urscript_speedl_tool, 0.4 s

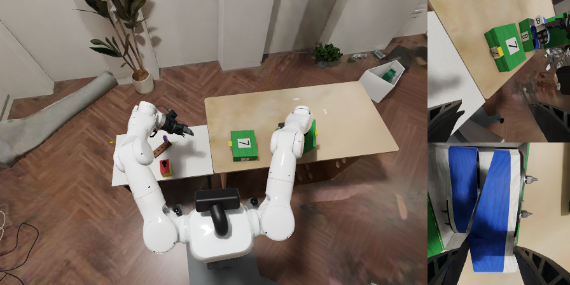R 415 1184 709, 3 96 27, -98 -3 21, 50. L -161 1058 622, 71 70 -3, 65 -68 -35, 79. Camera 1316, -2 88 48, 100 2 0

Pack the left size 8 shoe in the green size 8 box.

speedl(in_tool([0.037, -0.009, 0.120, -0.06, 0.00, 0.01]), a=5) # right
rq_move(230) # right
speedl(in_tool([0.000, 0.000, 0.000, 0.00, 0.00, 0.00]), a=5) # left
rq_move(1) # left
